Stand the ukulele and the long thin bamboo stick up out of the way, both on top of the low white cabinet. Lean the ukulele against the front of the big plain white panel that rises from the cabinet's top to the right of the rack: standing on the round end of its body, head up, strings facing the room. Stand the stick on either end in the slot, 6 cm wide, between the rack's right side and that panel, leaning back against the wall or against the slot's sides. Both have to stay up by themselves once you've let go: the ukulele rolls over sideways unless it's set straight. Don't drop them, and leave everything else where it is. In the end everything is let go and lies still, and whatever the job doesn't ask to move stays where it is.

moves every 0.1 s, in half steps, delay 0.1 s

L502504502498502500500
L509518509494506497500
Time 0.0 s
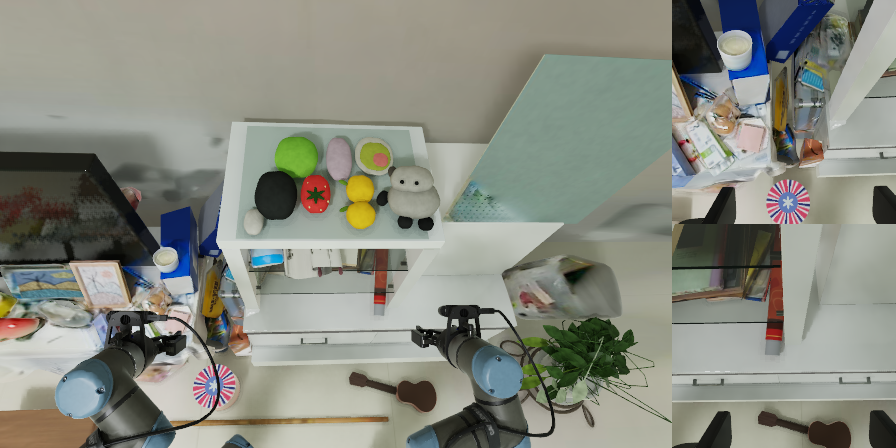C559 R579735313498587548600500504088 L414732306499587550600500502088

L520536518488514497500
L534558527482522496500
L549578535474530496500
L565598538468536495500
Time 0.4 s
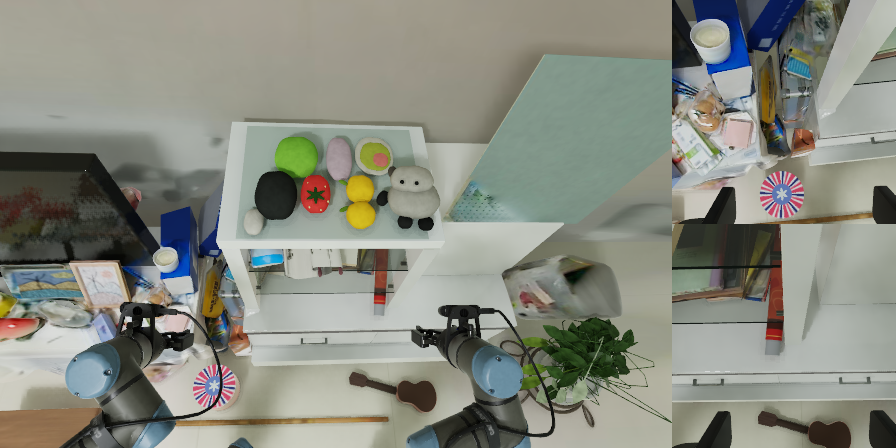C559 R579735313498587548600500504088 L420741310506591540599498490088

L583614538464542497500
L600628531460548500500
L618642523455554504500
L634652508453558508500
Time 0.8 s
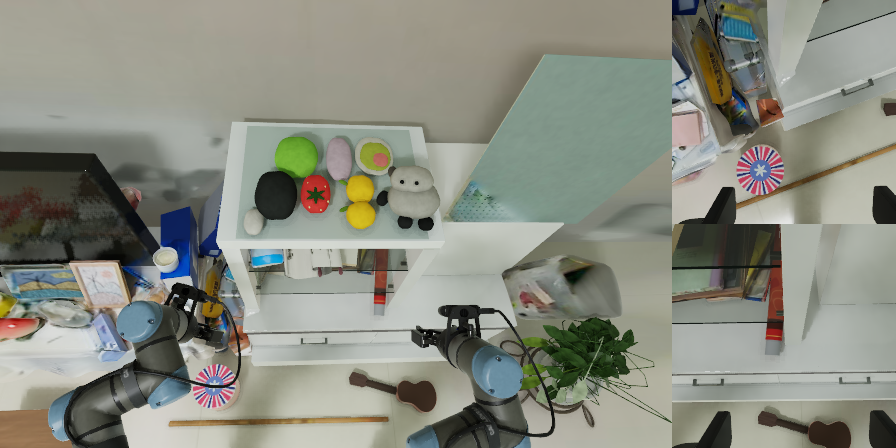C559 R579735313498587548600500504088 L437764316515598513592491463088

L645658493453562510500
L651666471453566514500
L651668449452570520500
L645666429456570524500
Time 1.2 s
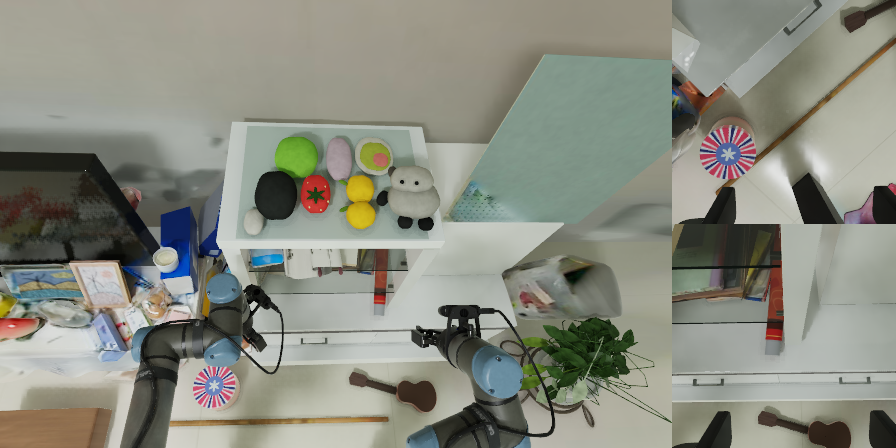C559 R579735313498587548600500504088 L464794312505597478571481432088

L636660412457570526500
L621652400461570527500
L602644389463568529500
L584630387469564527500
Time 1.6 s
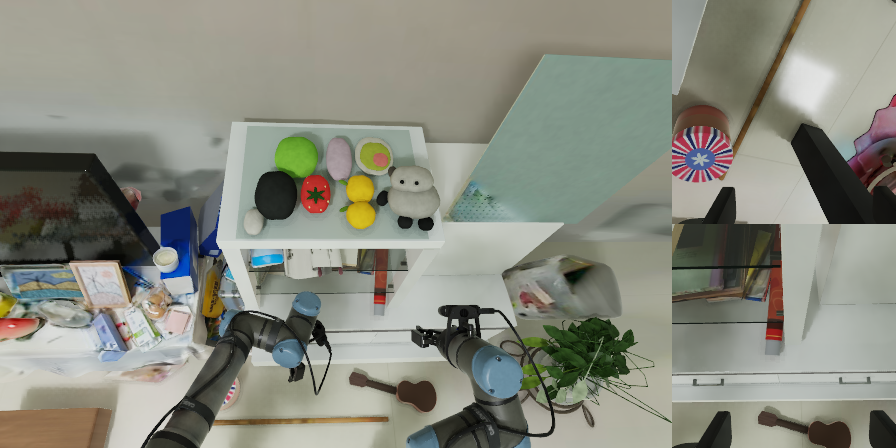C559 R579735313498587548600500504088 L488822294473587458540471413088

L566618389473560528500
L549602396478554526500
L532586409482548524500
L523566426486538519500
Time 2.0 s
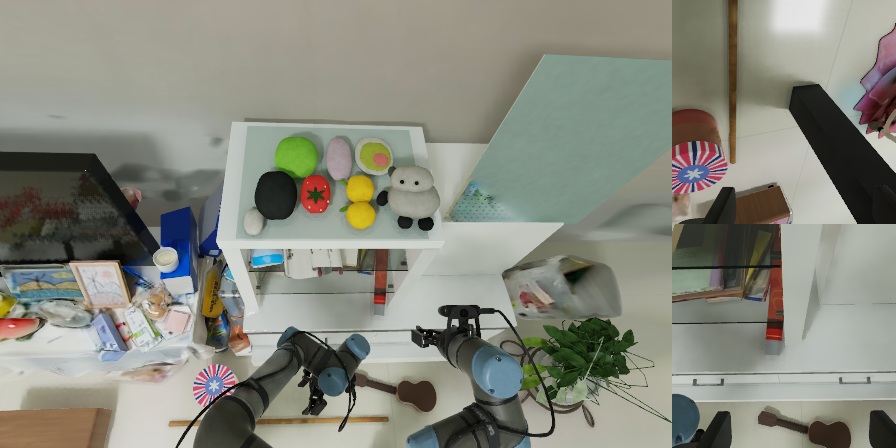C559 R579735313498587548600500504088 L498842275445574460514461409088

L513548445489528513500
L507530466493518507500
L503514486498508504500
L500504496
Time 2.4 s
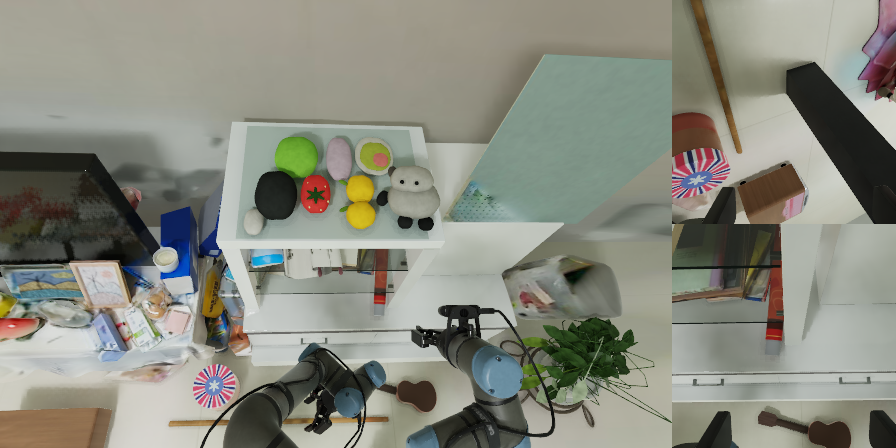C559 R579735313498587548600500504088 L500848268436568465504458410088

hold
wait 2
L513510509502500498500
L551538533505500490500
L607580564512500481500
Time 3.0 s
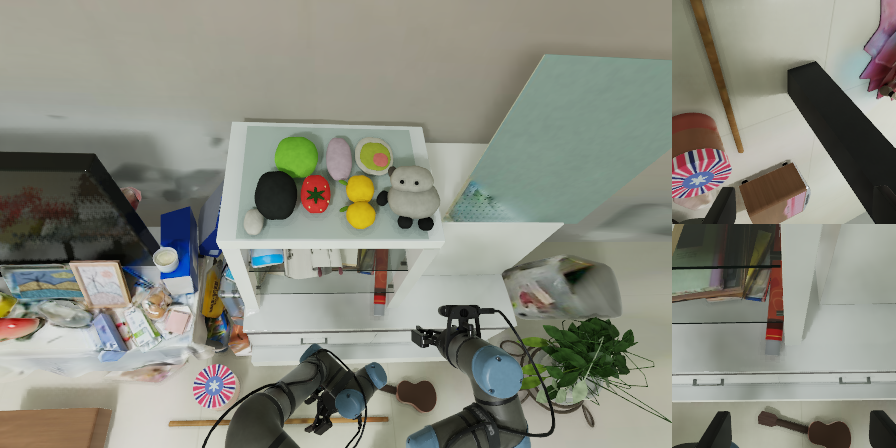C559 R579735313498587548600500504088 L502850269437569466504459409088

L661624589517500471500
L700658602521502464500
L727682607522504456500
L649620566515504471500
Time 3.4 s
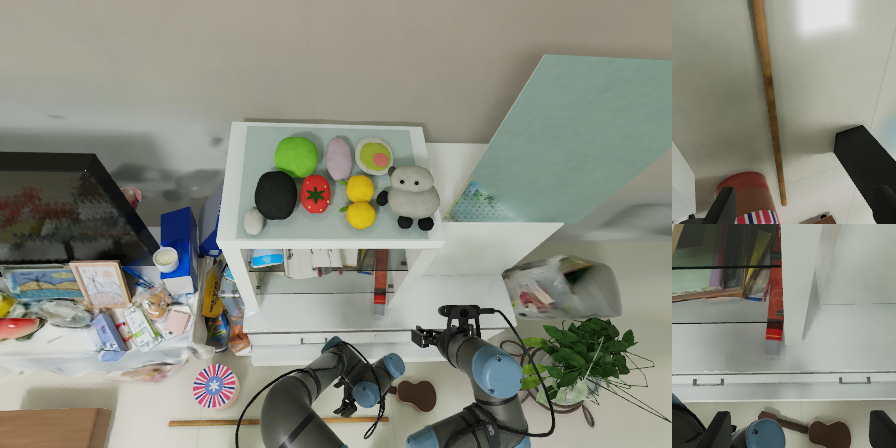C559 R579735313498587548600500504088 L536877287453585477495471404088

L654628556513504469500
L676648552515504463500
L655630544513504467500
L636620528511504471500
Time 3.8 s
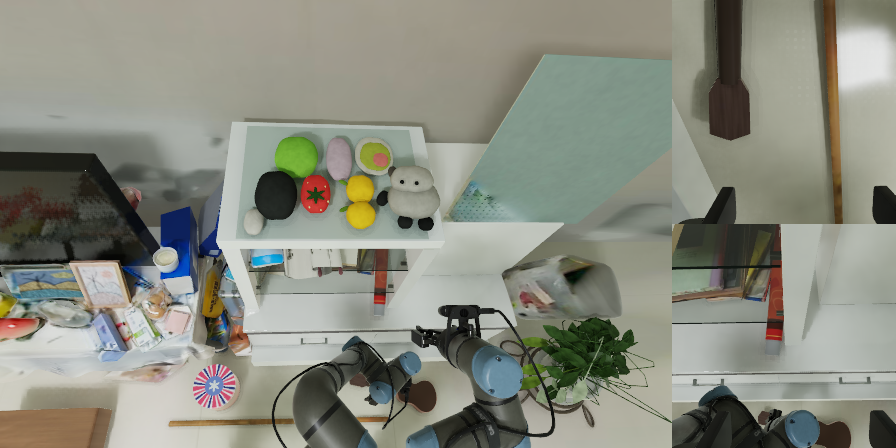C559 R579735313498587548600500504088 L566902297472595486487482402088

L639622522511506469500
L669650521514508461500
L620612505511508471500
L572570500508504481500
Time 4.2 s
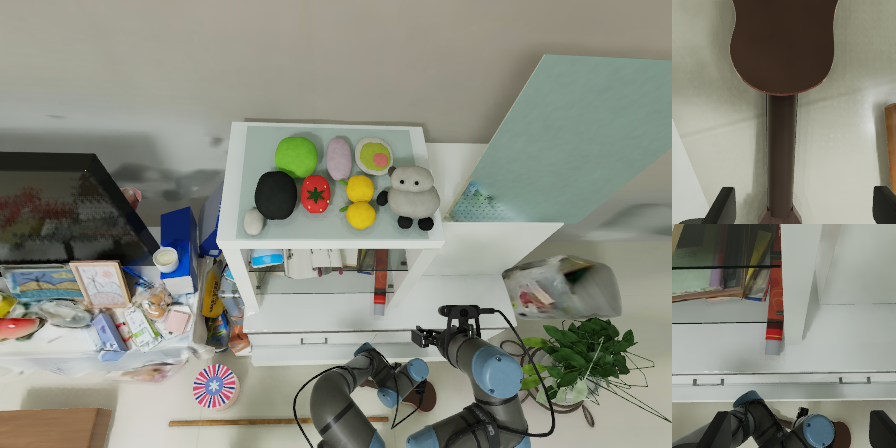C559 R579735313498587548600500504088 L590923301491599494481492402088

L532532499503502492500
L508510499
hold
hold
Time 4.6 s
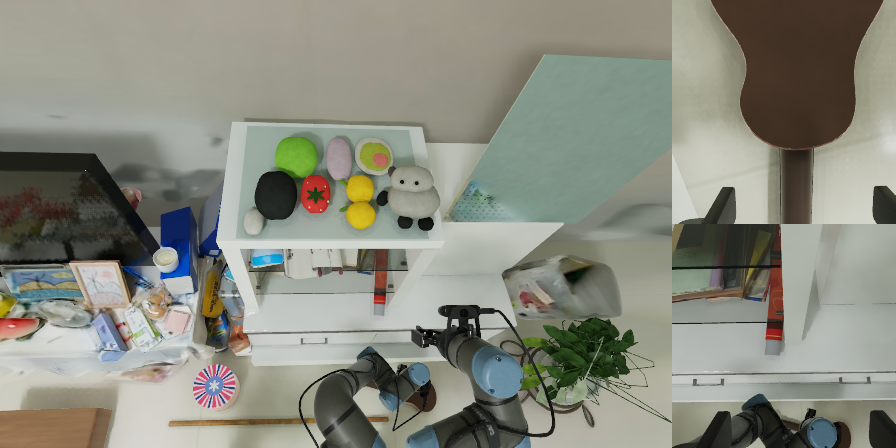C559 R579735313498587548600500504088 L594927301494600495480494402088

hold
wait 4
L500512498502500498481
L500524498502500498481
L498532498502500498482
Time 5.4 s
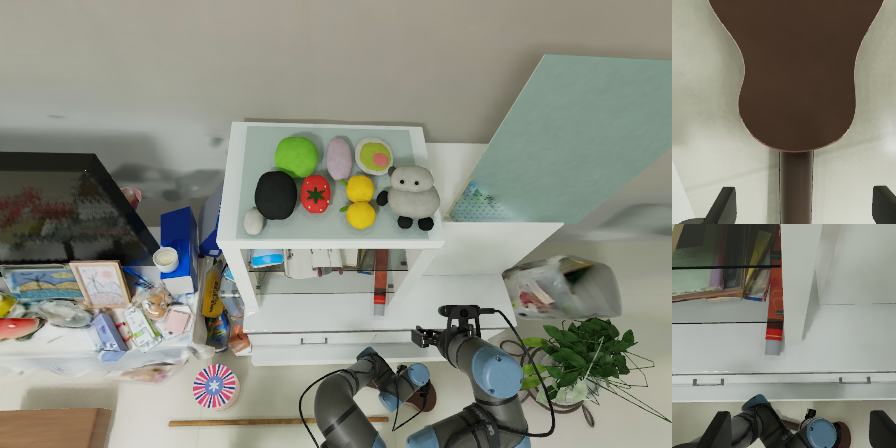C559 R579735313498587548600500504088 L594929301495600496480495402070

L498532500502500500500
L498520502
L498522502502500500480
L498524502502500500480
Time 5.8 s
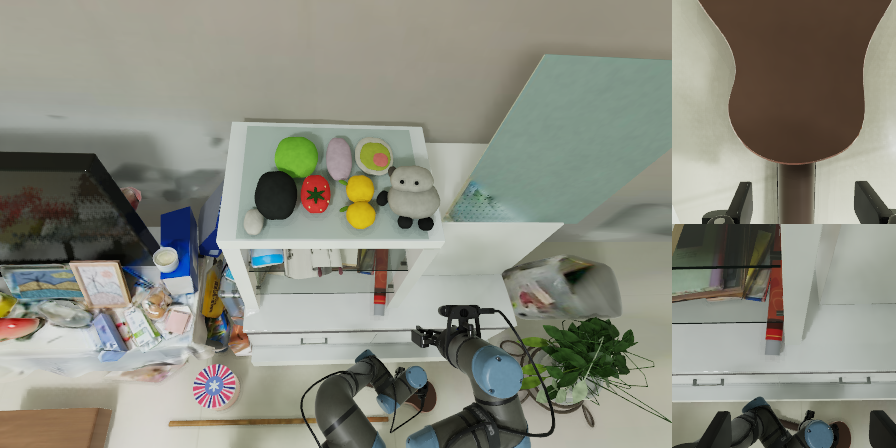C559 R579735313498587548600500504088 L594934300496600497479496402068

L498534502502500500480
L498532502
L498532502502500498500
L498530502
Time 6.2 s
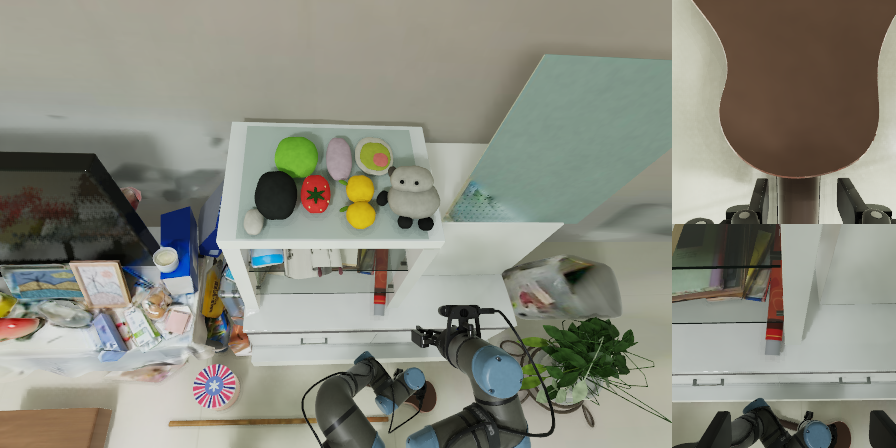C559 R579735313498587548600500504088 L594940300496600498479497402048

L500530502
L500518502
L500508502502500500460
L498500502502500500460
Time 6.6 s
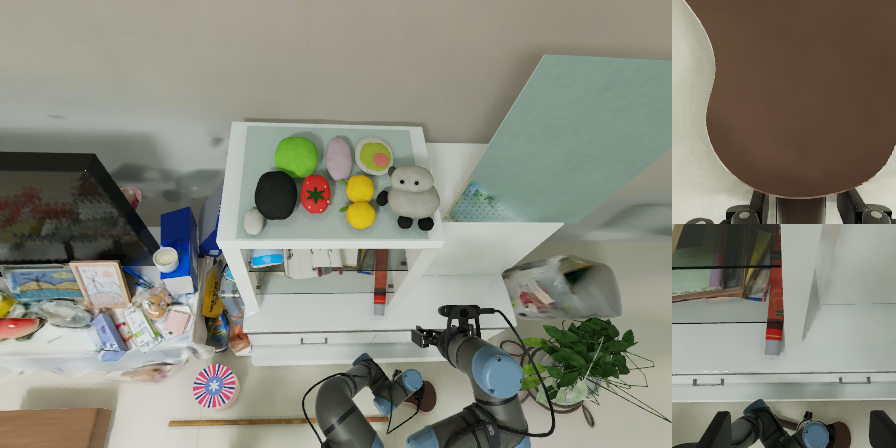C559 R579735313498587548600500504088 L594944300497600498479498402047

L498500502502500502460
L496502496500500502468
L496502498500500502468
L496502500500500500468
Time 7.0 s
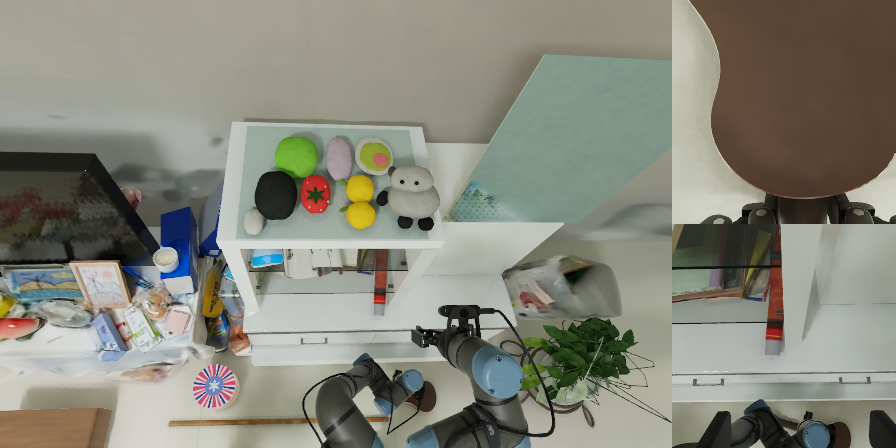C559 R579735313498587548600500504088 L594944301496600499479499402033

L500500500
L500500500
hold
hold
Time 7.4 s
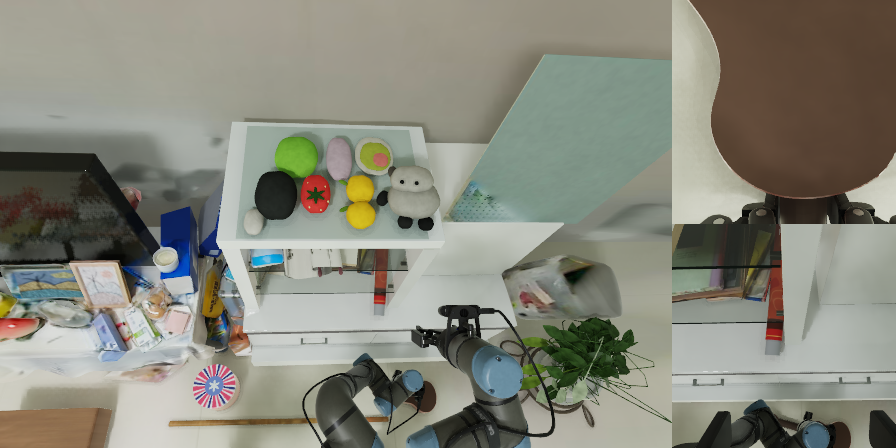C559 R579735313498587548600500504088 L594944301496600499479498402033

hold
L498488496
L499476494
L501468494
L504464496
L504464496
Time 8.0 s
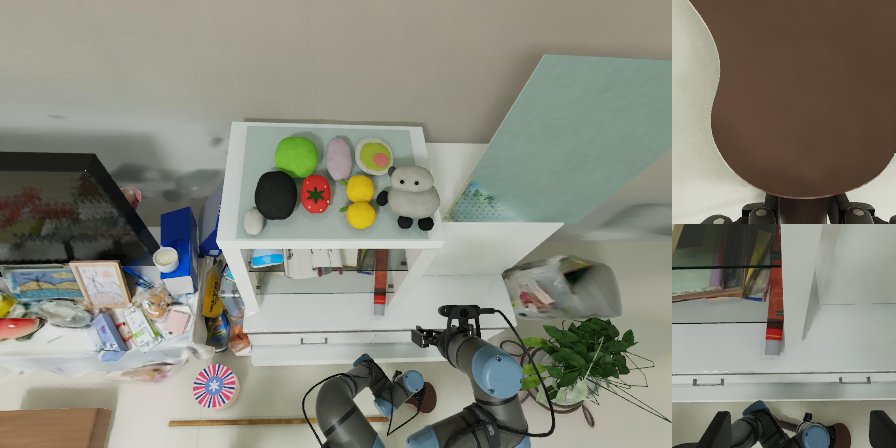C559 R579735313498587548600500504088 L593940299496600499479498402033

L505462494
L504462496
L503466494
L502476498
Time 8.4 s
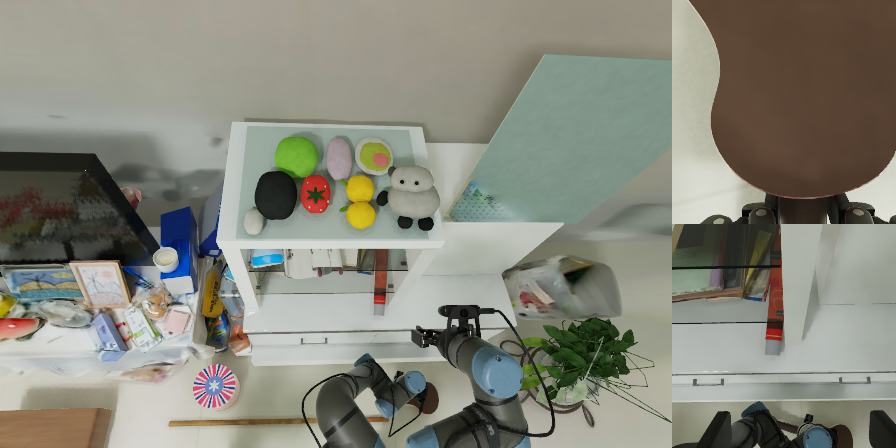C559 R579735313498587548600500504088 L594934298496600499479498402033

L502488500
L502494502
L502496502
L502496502
L502496502
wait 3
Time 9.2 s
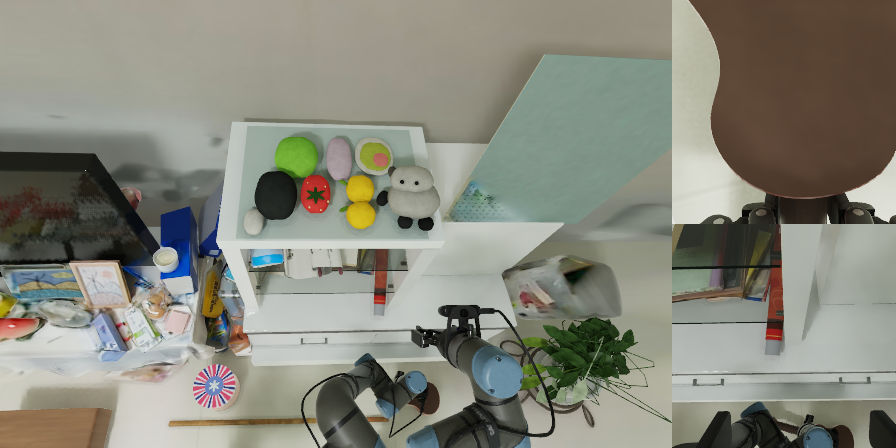C559 R579735313498587548600500504088 L594933298496600499479498402033

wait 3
L502498500
L504492502502500496490
L510484503507498491490
L516474505510498483490
L520464506512498479490
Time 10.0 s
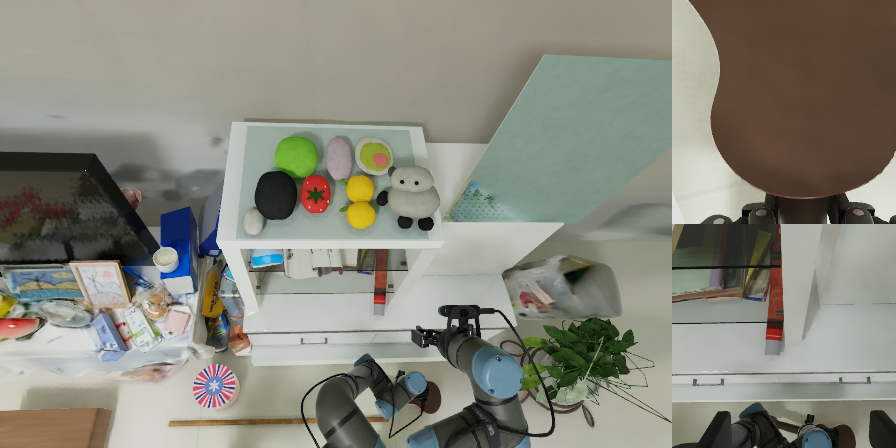C559 R579735313498587548600500504088 L596930299502600503480503402033

L522452504514498477490
L520440504518496474490
L520430502519496470490
L518420498519496468490
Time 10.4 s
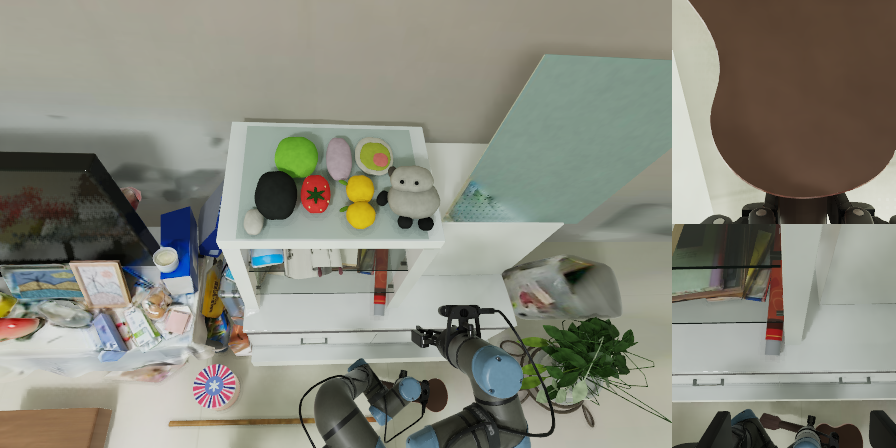C559 R579735313498587548600500504088 L599919300518597513484516403033

L516410495519498468490
L511400491521498466490
L505394486521498466490
L500388482519498464490
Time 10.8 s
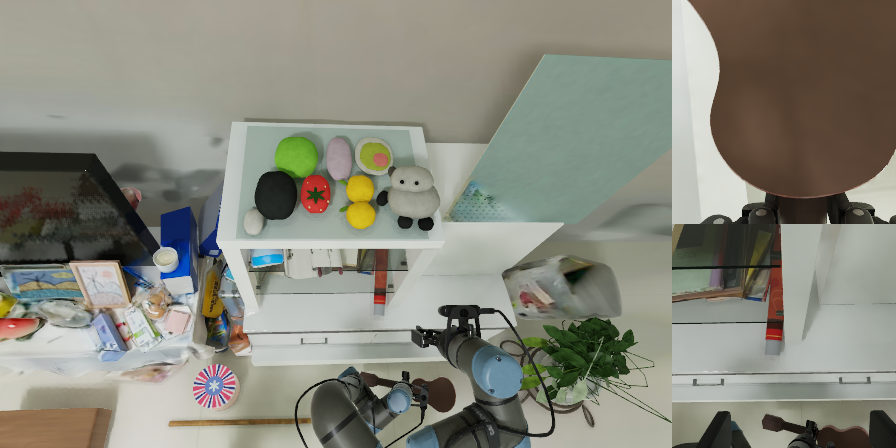C559 R579735313498587548600500504088 L602902299538589526490532406033

L494388479517498465490
L488390475517498467490
L484394476517498471490
L482400474514500473490
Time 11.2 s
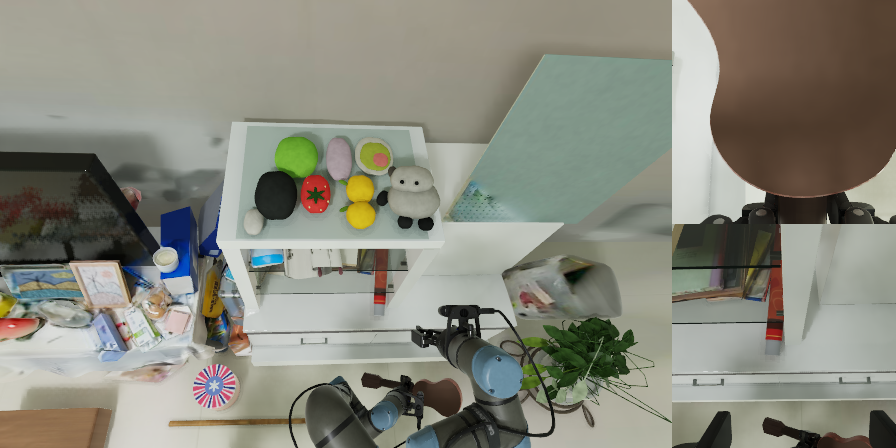C559 R579735313498587548600500504088 L600881295555575536500543410033

L484412476512500477490
L484428478510500481490
L485446485509500487490
L491468487505500490490
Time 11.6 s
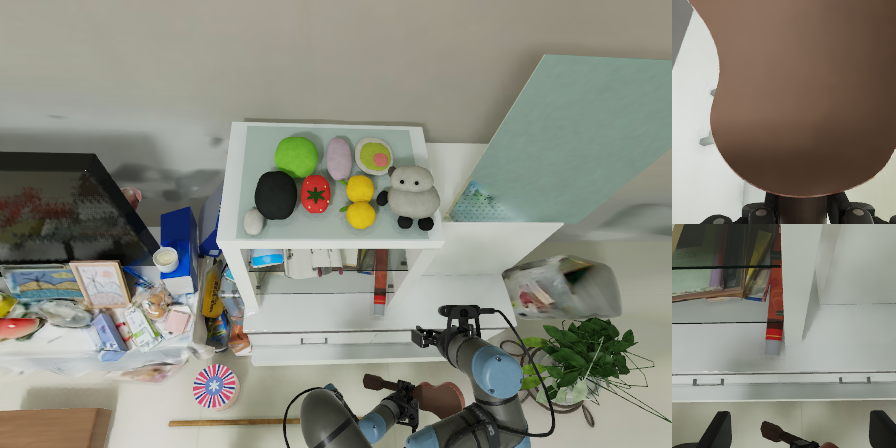C559 R579735313498587548600500504088 L597867291564565541506549413033

L497486494
L498498496
hold
hold
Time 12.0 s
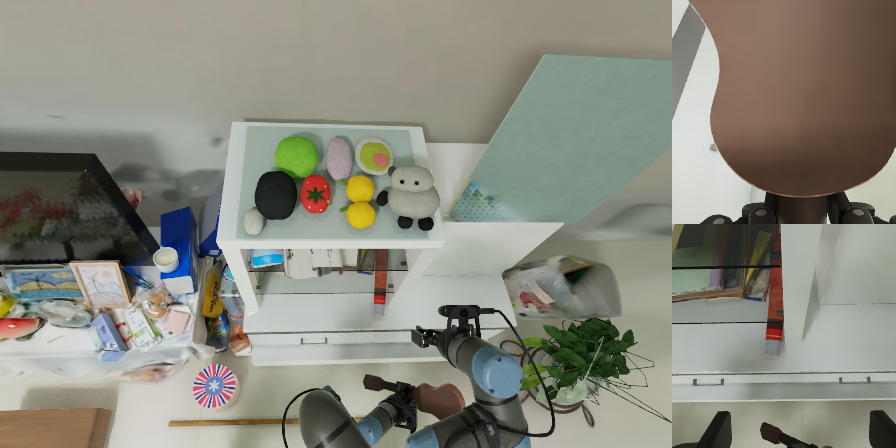C559 R579735313498587548600500504088 L597865290566563541507550414033

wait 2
L504494502500500498490
L515474513503500490490
L532442527506500476490
L544406542509498463490
L548378548510500451490
L546354552513502443490
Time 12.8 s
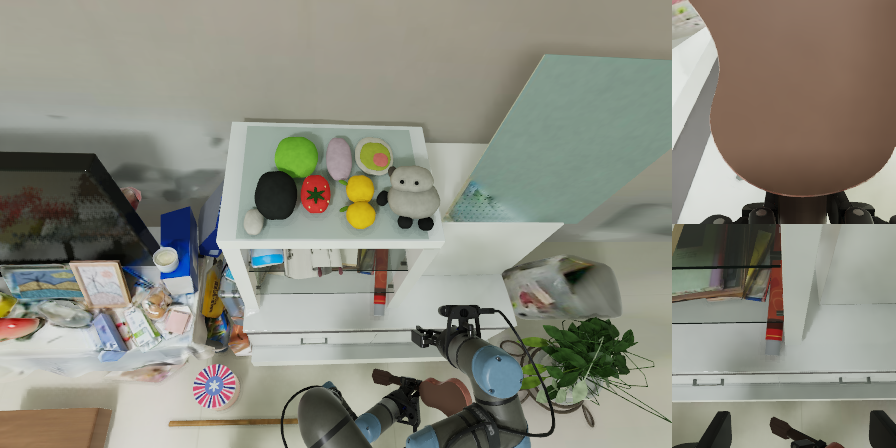C559 R579735313498587548600500504088 L604849296577546544518552416033

L540330550518504437490
L526312543522508434490
L509304529526512432490
L489304515530516430490
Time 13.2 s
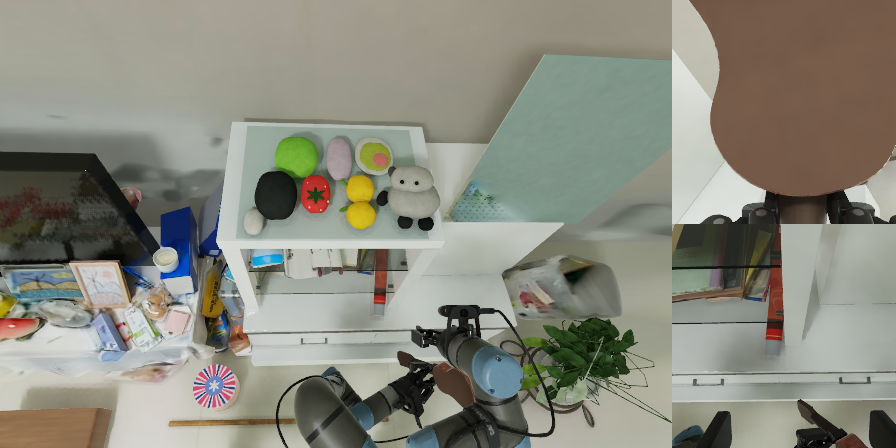C559 R579735313498587548600500504088 L610815304590503543536551422033

L470312497534520433490
L451328482540524437490
L439350464543524444490
L432380452546524452490
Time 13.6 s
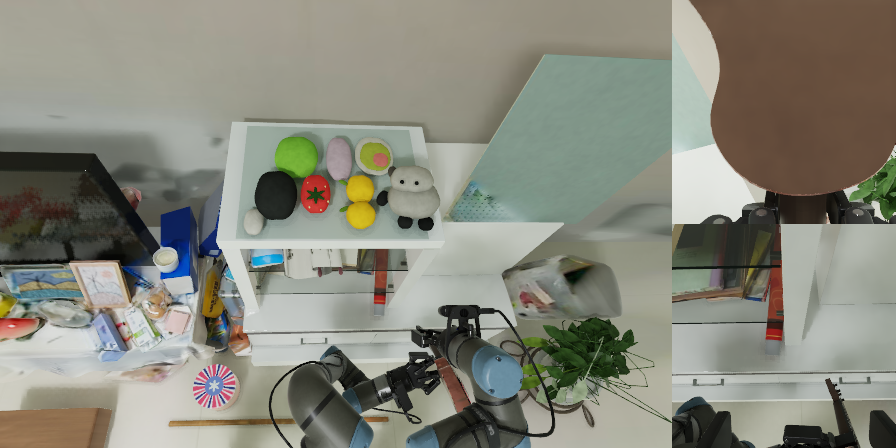C559 R579735313498587548600500504088 L602782301587457525547552429033

L429410443548524458490
L431440442549522466490
L437466444547520472490
L446486451544516478490
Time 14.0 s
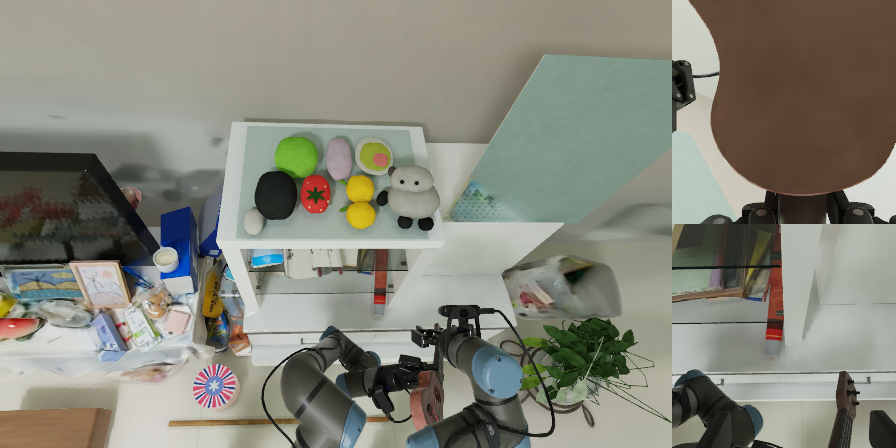C559 R579735313498587548600500504088 L590768290575434496551562440033

L455502460540512483490
L467510469533508489490
L476514480525506492490
L487512489514504495490
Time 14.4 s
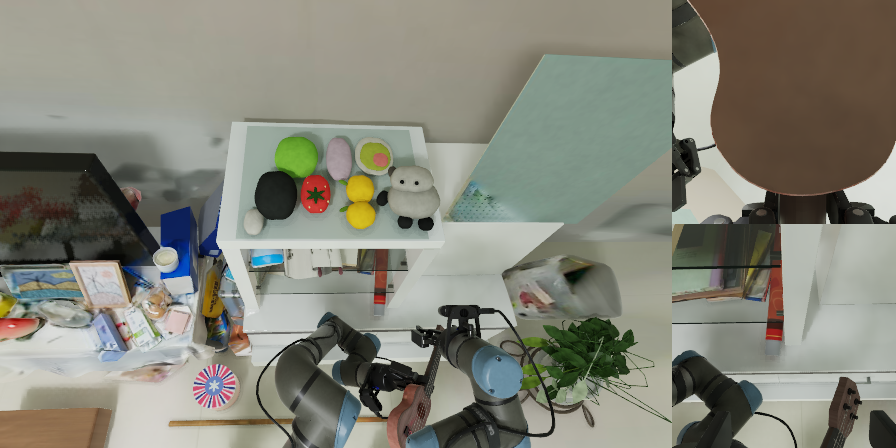C559 R579735313498587548600500504088 L583768283568431476553569451033

L494508497
L500504500
hold
hold
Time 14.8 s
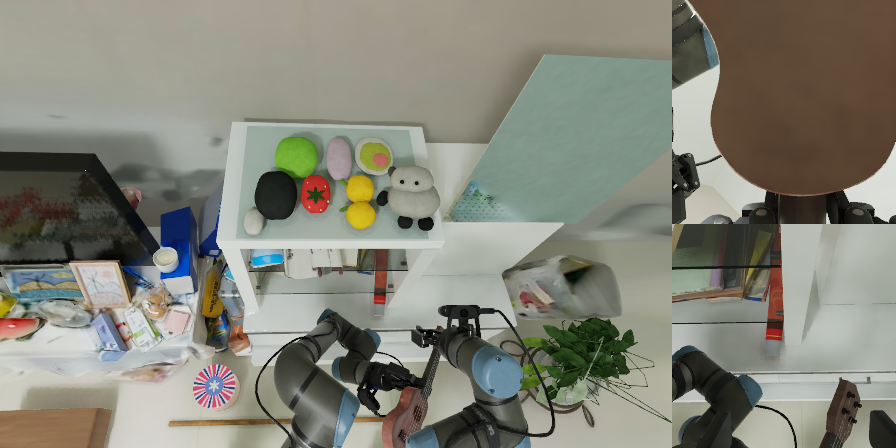C559 R579735313498587548600500504088 L582769283567431473553570452033

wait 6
R502508496498500502500
R509526487490502505500
R520554474479506510500
R528578458468508517500
R533592445461512527500
